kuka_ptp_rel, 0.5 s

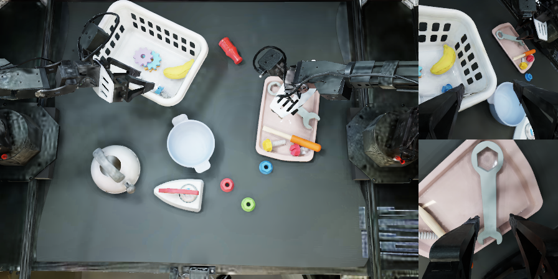R joints -20 -3 44 -9 53 30, 107 -242 52, 10 -12 -99, 71 -69 15, 37. L joints 19 -25 58 -3 -1 -35, 113 127 181, 27 -81 -52, -64 -55 54, 61. Camera -200 -29 998, 21 1 -98, 1 -100 -1

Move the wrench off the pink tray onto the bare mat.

R: PTP_REL {A1 1.48, A2 4.24, A3 1.71, A4 -4.35, A5 -3.95, A6 5.28}
R: GRIP(0.0)
